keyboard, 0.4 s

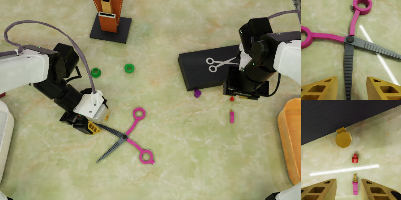R 260 646 325, -2 100 9, 99 3 -16, 27. L -108 668 240, 63 71 -33, -43 -3 -90, 32. Camera 707, 3 91 42, 100 -4 0

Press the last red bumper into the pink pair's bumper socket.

L> x1
